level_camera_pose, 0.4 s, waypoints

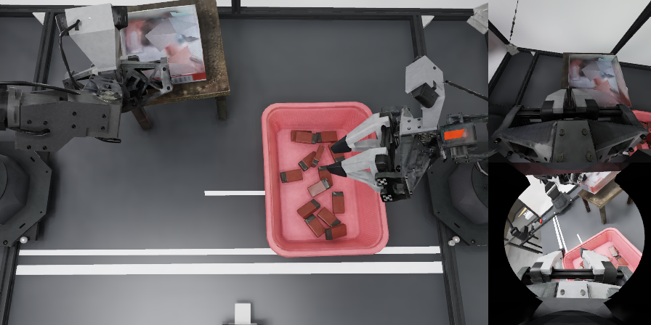R 141 572 181, -86 51 2, 29 45 85, 37. L -195 602 352, -13 68 72, 98 1 18, 2. Camera 795, 1 96 29, 100 -1 0
R535643295414551502529545585037 L451651338487568572598501518002

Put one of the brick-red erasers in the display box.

R535654295437578502561549562036 L463649307490568573599499514000
